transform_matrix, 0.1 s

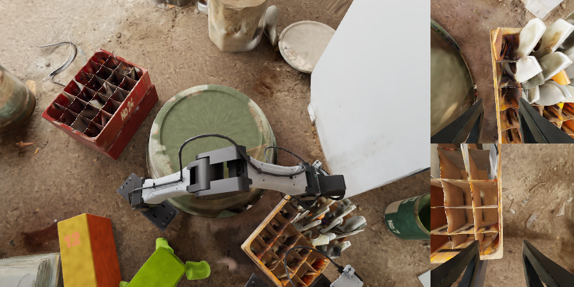R 135 -338 216, 27 -7 -96, -13 -99 4, 53. L 336 -132 219, 23 -13 -97, -17 -98 9, 43. Camera 37 -4 1055, 30 23 -93, 61 -79 0
right matrix: 0.955 -0.134 0.265 0.135 -0.119 -0.990 -0.072 -0.338 0.272 0.037 -0.961 0.216; gripper: 0.053
left matrix: 0.959 -0.168 0.229 0.336 -0.142 -0.982 -0.126 -0.132 0.246 0.088 -0.965 0.219; gripper: 0.043

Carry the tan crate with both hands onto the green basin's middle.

right matrix: 0.955 -0.126 0.267 0.131 -0.118 -0.992 -0.047 -0.334 0.271 0.013 -0.963 0.206; gripper: 0.052
left matrix: 0.957 -0.126 0.260 0.346 -0.120 -0.992 -0.039 -0.120 0.263 0.006 -0.965 0.211; gripper: 0.044
